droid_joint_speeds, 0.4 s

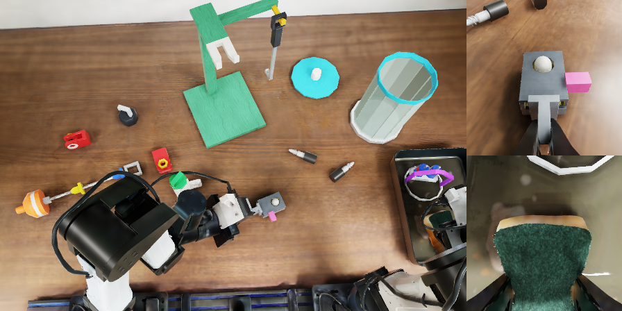R joints -69 89 43 -41 -15 -84, 132 -456 38, 26 5 -96, 28 -96 3, 42. L joints -42 110 12 68 25 15, 196 -27 27, 29 -84 -46, -94 -34 1, 9. Camera -1 5 890, 36 0 -93, -4 -100 -1

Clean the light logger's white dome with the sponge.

[0.00, -0.23, 0.34, -0.51, 0.00, 0.00, 0.62, 0.00, 0.00, 0.00, 0.00, 0.00, 0.00, 1.00]
